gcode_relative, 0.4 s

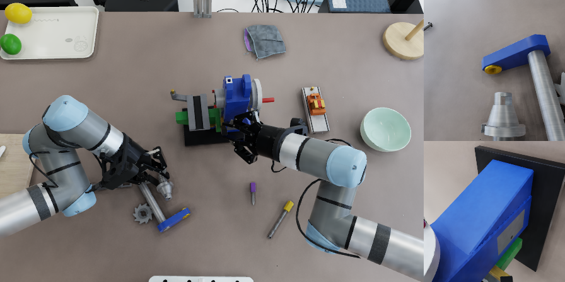R 481 -68 114, 45 70 -56, -76 -2 -64, 33. L 372 115 27, -29 -53 -80, -41 82 -40, 37. Camera 211 -16 774, 34 -2 -94, 0 -100 1

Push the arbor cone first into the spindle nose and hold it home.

T1 G91 G1 X0.0 Y0.0 Z0.0 A0.0 B0.0 C0.0 S32.3
T2 G91 G1 X-0.3 Y-0.2 Z0.0 A0.0 B0.0 C0.0 S37.0
